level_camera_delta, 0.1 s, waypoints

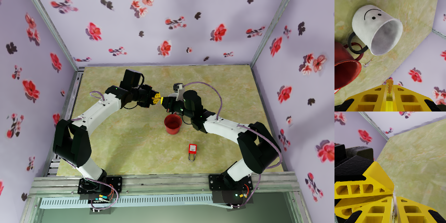R -21 755 509, -75 29 59, 61 64 46, 3. L -49 755 520, 69 64 33, 30 -67 68, 6. Camera 947, 0 86 51, 100 0 0

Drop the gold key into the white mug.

R499499499499498501497 L500500499500500499494
